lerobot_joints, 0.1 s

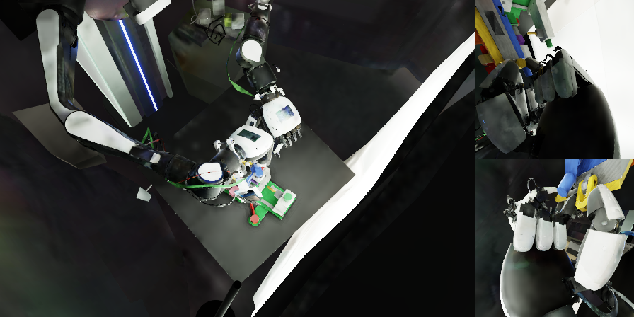R joints 6 -91 113 -122 81 17, 502 -54 201, -33 -7 -94, 11 -99 3, 18, tips 37 95 68, 39 51 73, 22 74 5, 36 74 -9, 47 74 -25. L joints 9 -68 54 81 45 -49, 497 8 182, 13 -86 -49, 99 14 0, 12, tips 43 -90 73, 42 -49 75, 28 -73 16, 41 -70 3, 56 -67 -11. Camera 691 -271 1244, -19 19 -96, 70 71 0
{"right_j1.pos": 6.1, "right_j2.pos": -91.0, "right_j3.pos": 112.9, "right_j4.pos": -122.2, "right_j5.pos": 80.7, "right_j6.pos": 17.2, "right_grip.pos": 19, "right_thumb_x.pos": 37.3, "right_thumb_y.pos": 94.9, "right_thumb_z.pos": 67.8, "right_index_x.pos": 39.2, "right_index_y.pos": 50.6, "right_index_z.pos": 73.3, "right_middle_x.pos": 21.7, "right_middle_y.pos": 74.2, "right_middle_z.pos": 4.8, "right_ring_x.pos": 36.2, "right_ring_y.pos": 73.7, "right_ring_z.pos": -9.3, "right_little_x.pos": 47.1, "right_little_y.pos": 74.0, "right_little_z.pos": -25.0, "left_j1.pos": 9.2, "left_j2.pos": -68.2, "left_j3.pos": 54.0, "left_j4.pos": 81.0, "left_j5.pos": 45.4, "left_j6.pos": -48.8, "left_grip.pos": 12, "left_thumb_x.pos": 43.0, "left_thumb_y.pos": -90.1, "left_thumb_z.pos": 72.8, "left_index_x.pos": 42.2, "left_index_y.pos": -49.3, "left_index_z.pos": 75.0, "left_middle_x.pos": 27.9, "left_middle_y.pos": -72.7, "left_middle_z.pos": 16.4, "left_ring_x.pos": 41.3, "left_ring_y.pos": -70.2, "left_ring_z.pos": 2.7, "left_little_x.pos": 55.7, "left_little_y.pos": -67.4, "left_little_z.pos": -11.5}

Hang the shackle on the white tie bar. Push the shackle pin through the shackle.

{"right_j1.pos": 6.1, "right_j2.pos": -91.0, "right_j3.pos": 112.9, "right_j4.pos": -122.2, "right_j5.pos": 80.7, "right_j6.pos": 17.2, "right_grip.pos": 0, "right_thumb_x.pos": 37.3, "right_thumb_y.pos": 95.0, "right_thumb_z.pos": 67.8, "right_index_x.pos": 39.2, "right_index_y.pos": 50.5, "right_index_z.pos": 73.4, "right_middle_x.pos": 21.7, "right_middle_y.pos": 74.2, "right_middle_z.pos": 4.8, "right_ring_x.pos": 36.2, "right_ring_y.pos": 73.7, "right_ring_z.pos": -9.3, "right_little_x.pos": 47.1, "right_little_y.pos": 74.0, "right_little_z.pos": -25.0, "left_j1.pos": 9.0, "left_j2.pos": -68.7, "left_j3.pos": 54.3, "left_j4.pos": 80.7, "left_j5.pos": 45.2, "left_j6.pos": -48.4, "left_grip.pos": 0, "left_thumb_x.pos": 43.0, "left_thumb_y.pos": -90.4, "left_thumb_z.pos": 72.9, "left_index_x.pos": 42.2, "left_index_y.pos": -49.3, "left_index_z.pos": 75.0, "left_middle_x.pos": 27.9, "left_middle_y.pos": -72.7, "left_middle_z.pos": 16.4, "left_ring_x.pos": 41.3, "left_ring_y.pos": -70.2, "left_ring_z.pos": 2.7, "left_little_x.pos": 55.8, "left_little_y.pos": -67.4, "left_little_z.pos": -11.4}
